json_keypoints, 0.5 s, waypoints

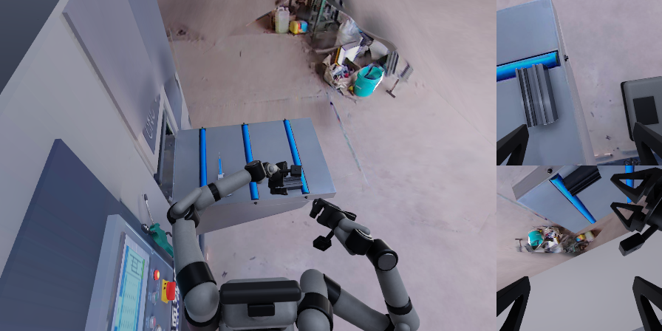R 277 -244 343, 77 3 -64, 29 88 39, 90. L 470 -143 183, 2 -52 -85, -99 13 -10, 89. Camera -104 17 1156, 57 0 -82, -4 -100 -2
{"right": {"points": [184.2, -246.8, 419.2, 261.0, -291.6, 321.7, 292.5, -195.5, 364.1]}, "left": {"points": [467.1, -80.6, 286.0, 416.0, -135.9, 177.8, 523.5, -149.8, 189.0]}}

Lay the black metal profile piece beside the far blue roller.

{"right": {"points": [184.2, -246.8, 419.2, 261.1, -291.5, 321.8, 292.4, -195.6, 364.0]}, "left": {"points": [522.4, -74.3, 237.9, 471.7, -153.6, 145.6, 580.2, -159.3, 155.3]}}
